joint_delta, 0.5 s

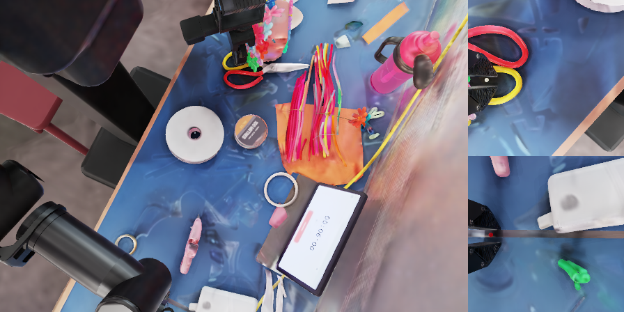R joints 9 -13 -11 -99 50 78 66, 219 -431 13, 0 0 -100, 2 -100 0, 16. L joints 10 59 -53 -123 -66 14 -65, 128 213 32, 0 0 -100, -66 75 0, 12. Camera 296 -177 875, -8 16 -98, 91 42 0

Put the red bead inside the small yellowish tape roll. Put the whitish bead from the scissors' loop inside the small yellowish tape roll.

R500500500500500500500499 L495486498528498491513499
